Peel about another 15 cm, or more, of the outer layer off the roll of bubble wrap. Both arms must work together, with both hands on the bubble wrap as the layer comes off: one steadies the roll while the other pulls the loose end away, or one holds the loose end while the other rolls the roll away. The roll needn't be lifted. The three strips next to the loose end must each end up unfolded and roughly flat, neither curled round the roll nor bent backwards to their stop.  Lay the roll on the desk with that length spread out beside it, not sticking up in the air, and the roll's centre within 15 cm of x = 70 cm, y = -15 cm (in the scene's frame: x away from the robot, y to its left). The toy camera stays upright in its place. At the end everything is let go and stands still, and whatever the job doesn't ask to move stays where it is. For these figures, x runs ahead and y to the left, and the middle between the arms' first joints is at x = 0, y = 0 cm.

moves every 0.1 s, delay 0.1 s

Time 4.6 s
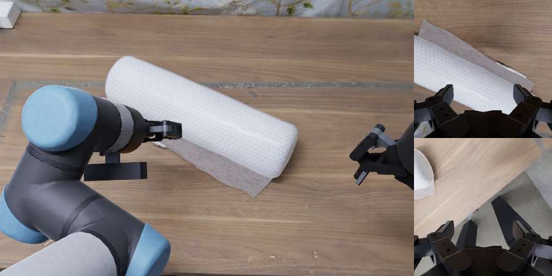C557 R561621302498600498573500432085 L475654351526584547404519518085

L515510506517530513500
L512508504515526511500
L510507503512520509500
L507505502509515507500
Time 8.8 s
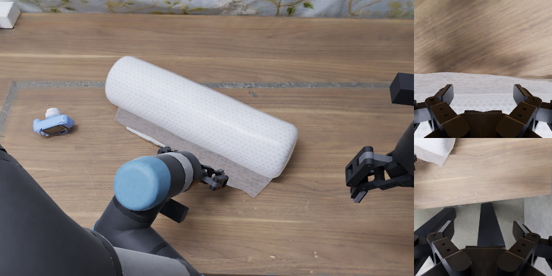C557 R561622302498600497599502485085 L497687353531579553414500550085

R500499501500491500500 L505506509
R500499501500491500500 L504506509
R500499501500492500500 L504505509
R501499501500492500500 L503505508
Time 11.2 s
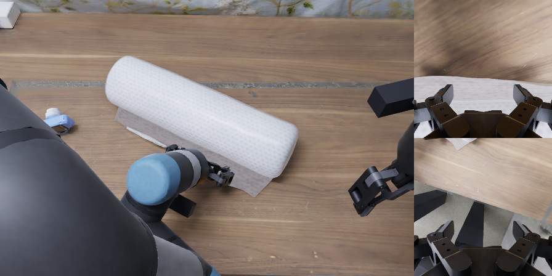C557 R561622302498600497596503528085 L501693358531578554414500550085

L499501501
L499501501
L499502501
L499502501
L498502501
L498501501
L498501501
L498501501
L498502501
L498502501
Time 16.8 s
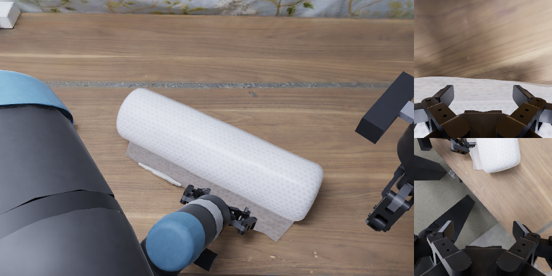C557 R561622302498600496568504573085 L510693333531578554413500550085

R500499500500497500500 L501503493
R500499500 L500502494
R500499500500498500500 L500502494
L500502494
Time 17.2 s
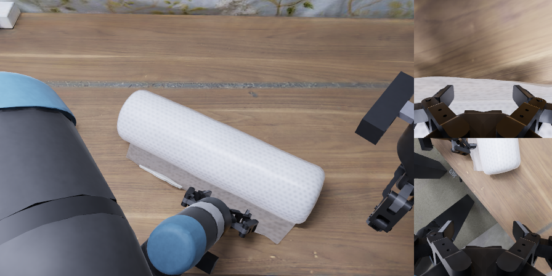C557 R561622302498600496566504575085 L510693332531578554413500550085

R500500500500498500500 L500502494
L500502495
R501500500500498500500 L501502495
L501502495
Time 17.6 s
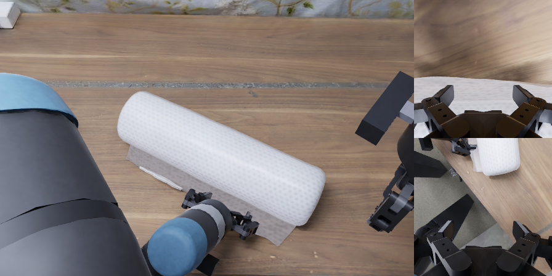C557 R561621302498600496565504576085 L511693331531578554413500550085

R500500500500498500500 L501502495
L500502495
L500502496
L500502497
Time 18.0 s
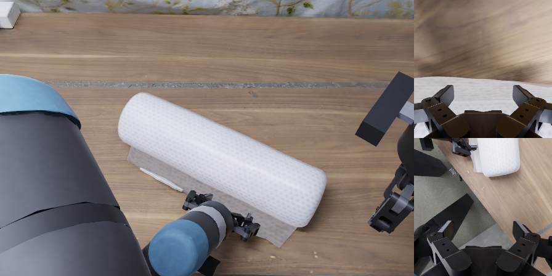C557 R561621302498600496564504577085 L511693330531578554413500550085

L499502497
L499502498
L499502498
L499502498
L499502498
L499502498
L499502498
L499502499
L499502499
L499502499
L499502499
R499501501500498500500 L499502499
R496502506500493501500 L499502499
R491505512499486503500 L499502499
R485509520499477504500 L499502499
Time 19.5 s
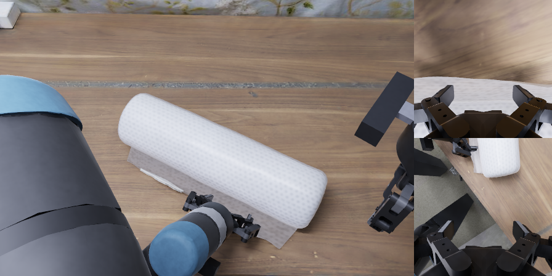C557 R561622303498600496561505579085 L511693330531578554413500550085

R477513528498469506500 L499502499
R469517535498460508500 L499502499
R460522540497453510500 L499502499
R452527543497447511500 L499502499
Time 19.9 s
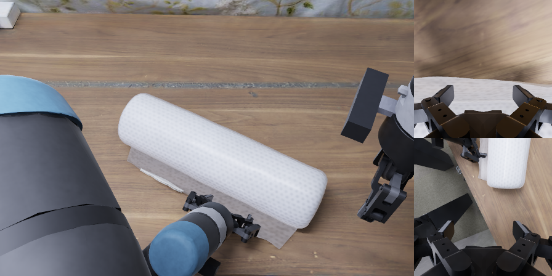C557 R555625310494600493537509592085 L511693330531578554413500550085

R444532545497443513500 L499502499
R438537545497440514500 L499502499
R432541543498438515500 L499502499
R428545539498438516500 L499502499
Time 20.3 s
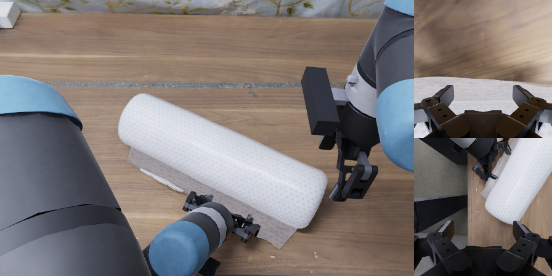C557 R542633321489598486489513599085 L511693330531578554413500550085

R426547534498439516500 L499502499
R425548529498442516500 L499502499
R428547523498446515500 L499502499
R433545518498451515500 L499502499
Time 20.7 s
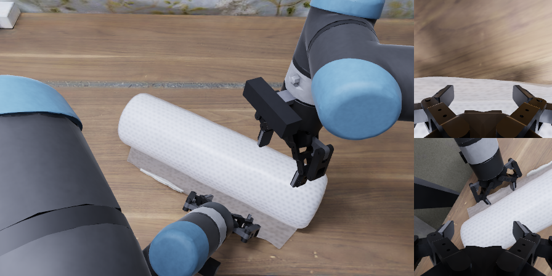C557 R524644330485596477442510581085 L511693330531578554413500550085

R440541513499458513500 L499502499
R451534509499466511500 L499502499
R463525505499475508500 L499502499
R476516503500484506500 L499502499
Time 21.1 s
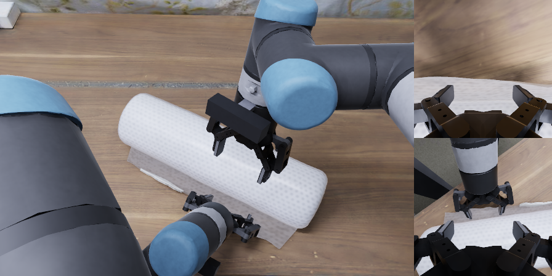C557 R510653333484594471418504557085 L511693330531578554413500550085

R486510502500491503500 L499502499
R493505501500495502500 L499502499
R496503501 L499502499
R498501501 L499502499
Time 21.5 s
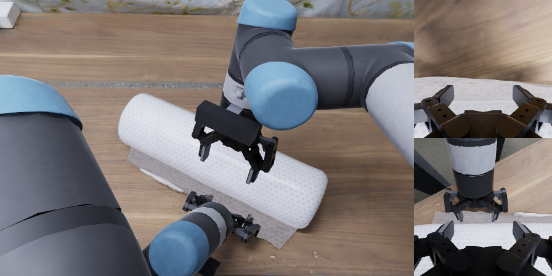C557 R507656333484594470413502550085 L511693330531578554413500550085

L499502499
L499502499
L499502499
L499502499
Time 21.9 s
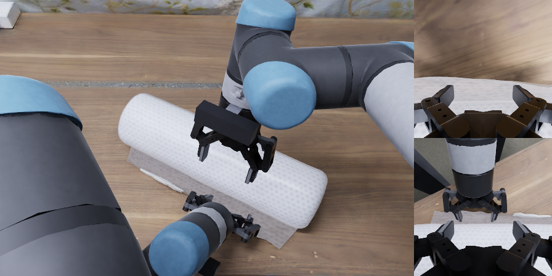C557 R507656333484594470413501549085 L511693330531578554413500550085

L499502499
L499502499
L499502499
L499502499
L499502499
R501506500 L499502499
R501512501 L499502499
R501518502 L499502499
R502522502 L499502499
R502524502 L499502499
R502526502 L499502499
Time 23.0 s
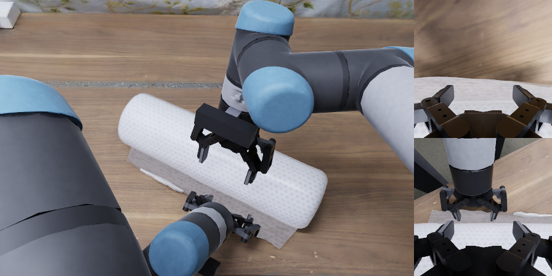C557 R507660334484594470413501549085 L511693330531578554413500550085

R502522501 L499502499
R502522500 L499502499
R502521500 L499502499
R503519501 L499502499
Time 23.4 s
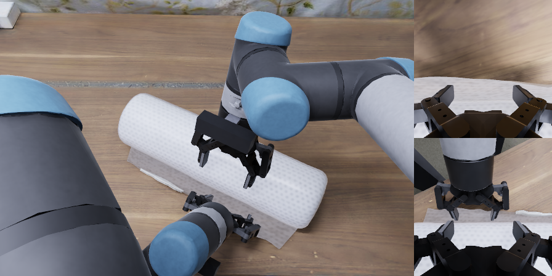C557 R507665335484594470413501549085 L511693330531578554413500550085

R504517503 L499502499
R505512505 L499502499
R507508508 L499502499
R509503511 L499502499
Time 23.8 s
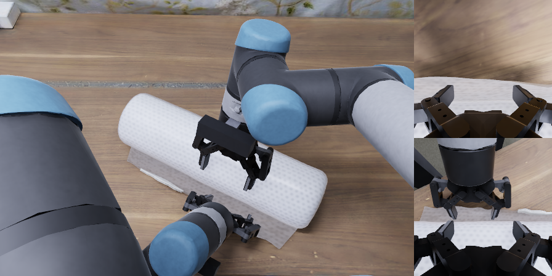C557 R507668335484594470413501549085 L511693330531578554413500550085

R511499515 L499502499
R512497518 L499502499
R514496520 L499502499
R515496521 L499502499
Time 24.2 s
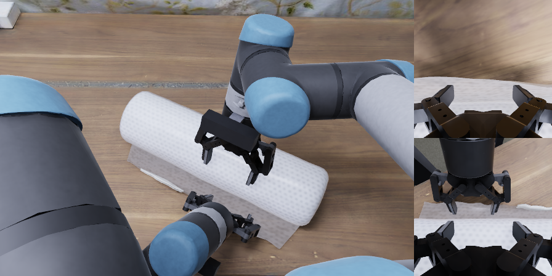C557 R509667339483594470413500549085 L511693330531578554413500550085

R513497518 L499502499
R514498518 L499503499
R514499518 L499503499
R514500520 L499503498
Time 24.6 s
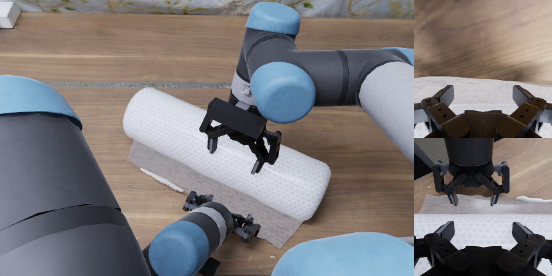C557 R512666344483594470413500549085 L511693330531578554413500550085

R515500520 L498503498
R515500521 L498503498
R513501518 L498503498
R513501518 L498503498
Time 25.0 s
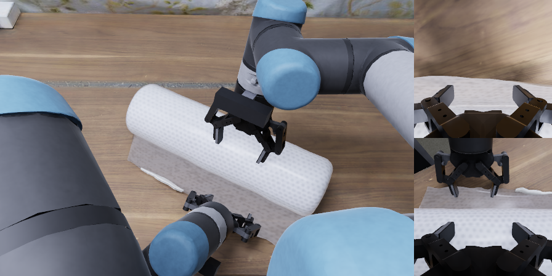C557 R515665348484594470413501549085 L511693330531578555413500550085

R513502519 L498503498
R513502520 L498504498
R514503520 L498504498
R514503521 L498504498
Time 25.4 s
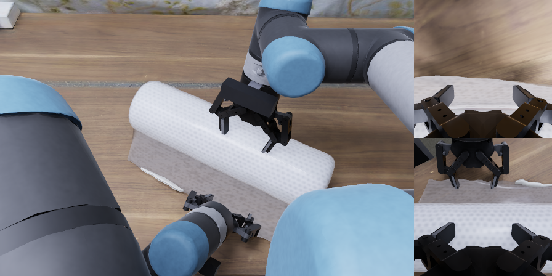C557 R518665353484594470413501549085 L511693330531578555413500550085

R512503518 L498504498
R512503518 L498504498
R512504518 L498504498
R512504519 L498504498
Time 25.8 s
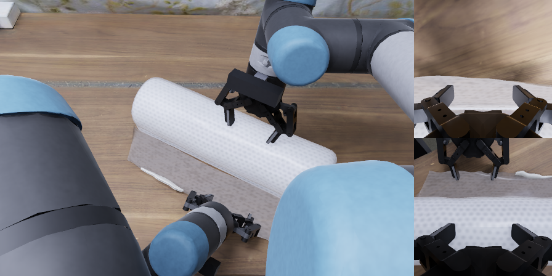C557 R520665358484594470413501550085 L511693330531578555413500550085

R513504519 L498504498
R513504520 L498504498
R512504517 L498504498
R512504517 L498504498
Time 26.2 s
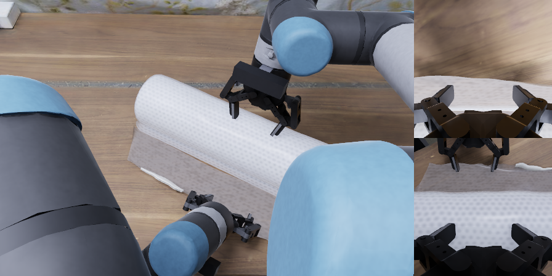C557 R523665363484594470413501549085 L511693330531578555413500550085

R512505518 L498504498
R513505519 L498504498
R513506520 L498503498
R514506520 L498503498
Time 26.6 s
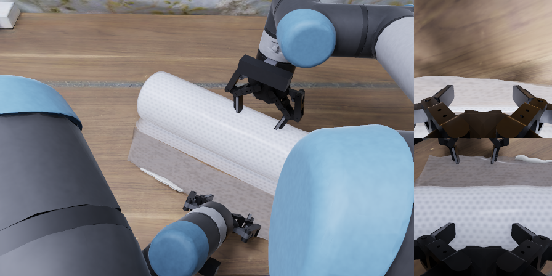C557 R525666367484594470413501549085 L511693330531578554413500550085

R512505517 L499503499
R512506517 L499503499
R512506517 L499503499
R513506519 L499503499
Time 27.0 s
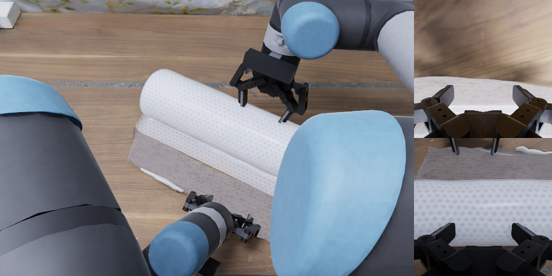C557 R528667372484594470413501549085 L511693330531578554413500550085

R513507519 L499503499
R513507519 L499503499
R512506517 L499503499
R510505514 L499503499
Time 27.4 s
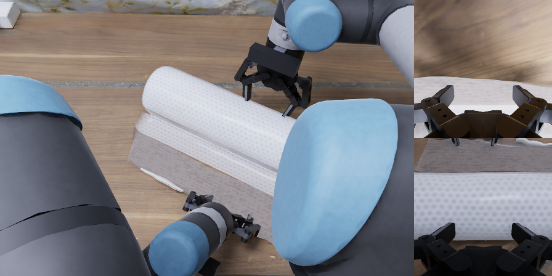C557 R531668376484594470413501549085 L511693330531578554413500550085

R509505511 L499503499
R507503508 L499503499
R506501505 L499503499
R504498503 L499503499
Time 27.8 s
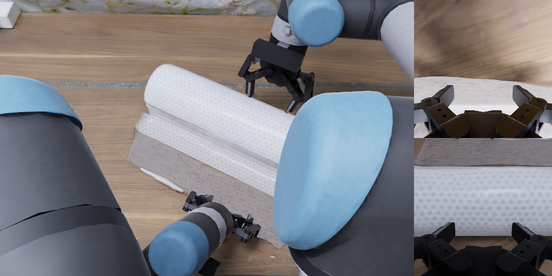C557 R532669379484594470413501549085 L511693330531578554413500550085

R503496501 L499503499
R502491500 L499503499
R502488499 L499503499
R500484496 L499503499
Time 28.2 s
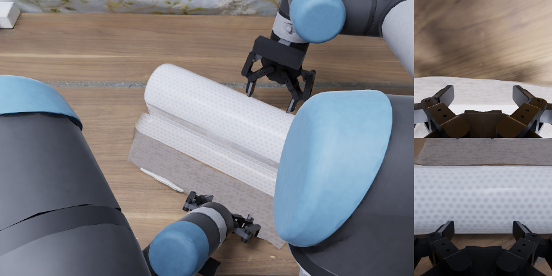C557 R533667379484594470413501549085 L511693330531578554413500550085

R499480494 L499503499
R497478492 L499502499
R497480492 L499502499
R498485494 L499502499
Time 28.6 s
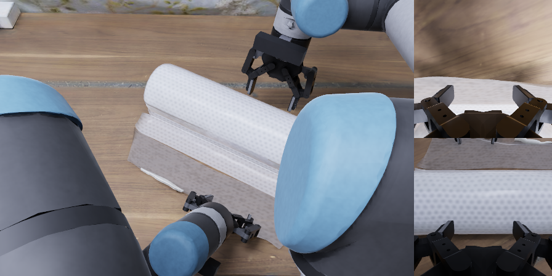C557 R532663378484594469413501550085 L511693330531578554413500550085

R498489496 L499502499
R499493497 L499502499
R499496498 L499502499
R500497499 L499502499
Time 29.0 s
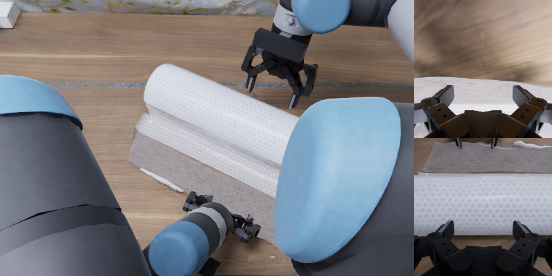C557 R532661377484594469413501550085 L511693330531578554413500550085

R500498499 L499502499
R500498499 L499502499
L499502499
L499502499
L499502499
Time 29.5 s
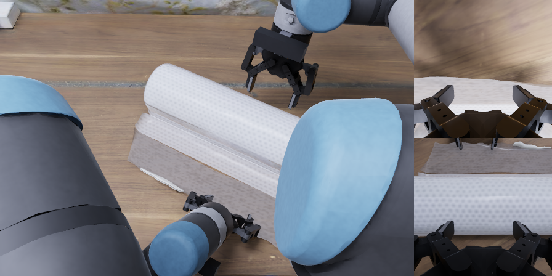C557 R532661377484594470413501550085 L511693330531578554413500550085

L499502499
L499502499
L499502499
R497498495 L499502499
R494496490 L499502499
R492494486 L499502499
R490492483 L499502499
R489491482 L499502499
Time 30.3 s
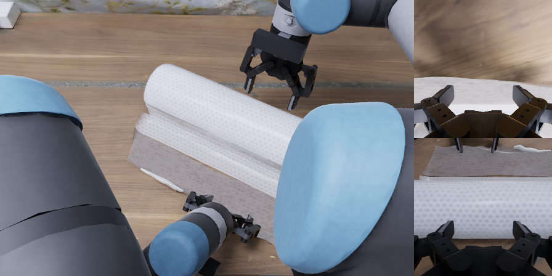C557 R531660374484594469413501549085 L511693330531578554413500550085

R489491482 L499502499
R489494482 L499502499
R489497481 L499502499
R488499481 L499502499
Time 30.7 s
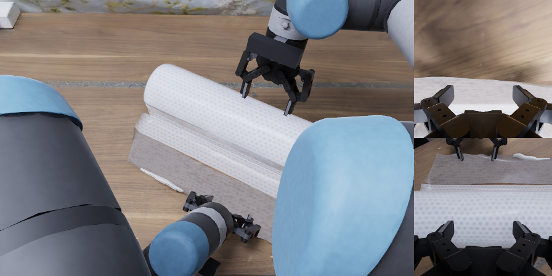C557 R528658370484594469413501549085 L511693330531578554413500550085

R488501480 L499502499
R487501480 L499502499
R487502479 L499502499
R489502482 L499502499
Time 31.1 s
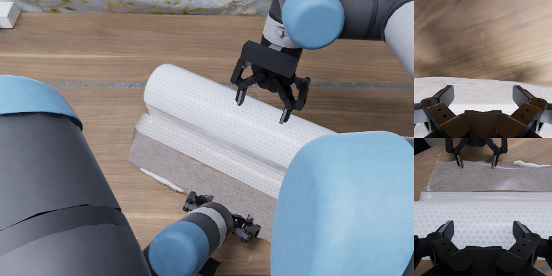C557 R525658365484594469413502549085 L511693330531578554413500550085

R489504482 L499502499
R489506483 L499502499
R489508482 L499502499
R489510482 L499502499
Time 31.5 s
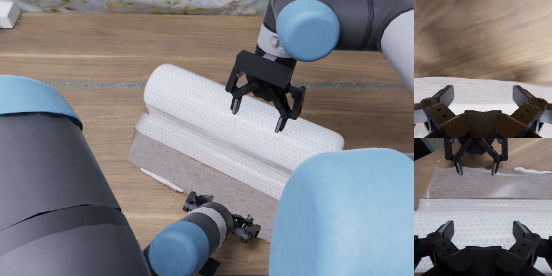C557 R523659360484594469413502549085 L511693330531578554413500550085

R489511482 L499502499
R491509485 L499502499
R492512489 L499502499
R494515492 L499502499
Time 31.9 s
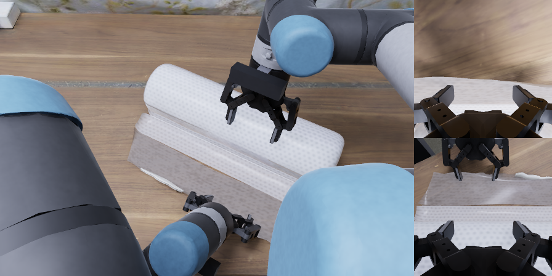C557 R520662356484594469413502549085 L511693330531578554413500550085

R495515494 L499502499
R497516497 L499502499
R498517499 L499502499
R500517503 L499502499
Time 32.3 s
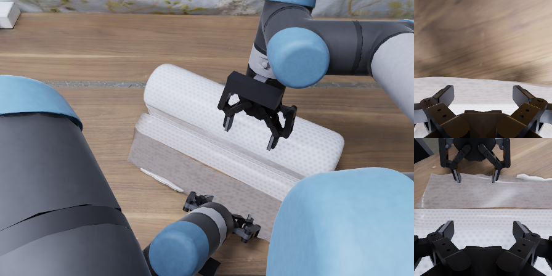C557 R519665355484594470413501549085 L511693330531578554413500550085

R502516506 L499502499
R504512510 L499502499
R506508513 L499502499
R509503516 L499502499
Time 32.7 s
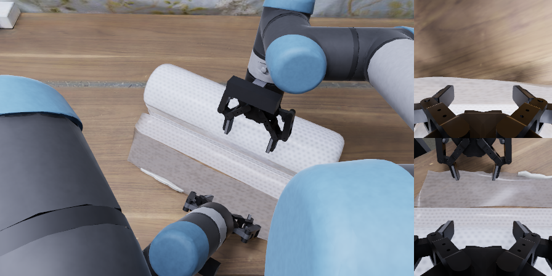C557 R520668356484594469413501549085 L511693330531578554413500550085

R511499519 L499502499
R512497521 L499502499
R513496522 L499502499
R513496523 L499502499
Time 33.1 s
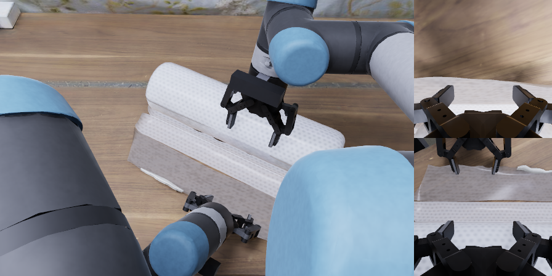C557 R522667360484594470413501549085 L511693330531578554413500550085

R511498519 L499502499
R512499519 L499502499
R512500520 L499502499
R513500521 L499502499
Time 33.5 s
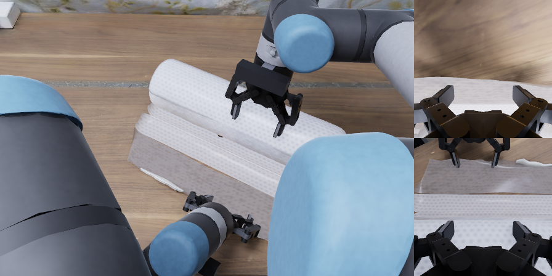C557 R524666364484594470413501549085 L511693330531578554413500550085

R514500522 L499502499
R514501523 L499502499
R512502519 L499502499
R512503519 L499502499
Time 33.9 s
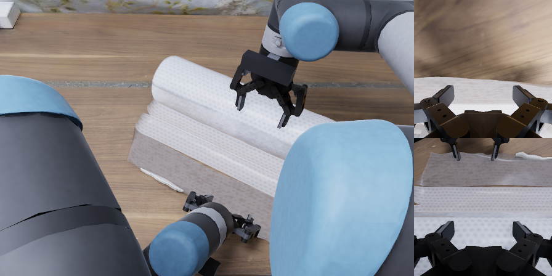C557 R527665369484594470413501549085 L511693330531578554413500550085

R512504520 L499502499
R513504521 L499502499
R514505522 L499502499
R514505522 L499502499
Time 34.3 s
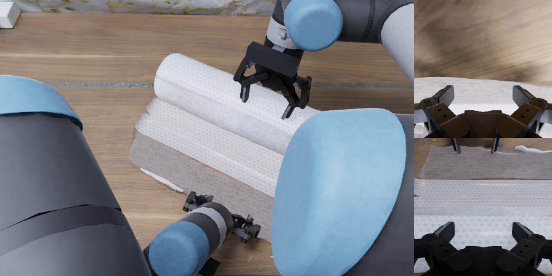C557 R529664374484594470413501549085 L511693330531578554413500550085

R512505518 L499502499
R512506518 L499502499
R512506519 L499502499
R513506520 L499502499
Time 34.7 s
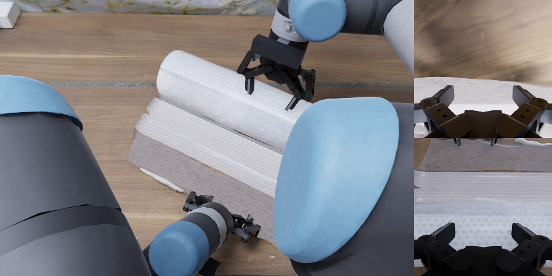C557 R532665378484594470413501549085 L511693330531578554413500550085

R514506521 L499502499
R514506522 L499502499
R514506522 L499502499
R514507522 L499502499
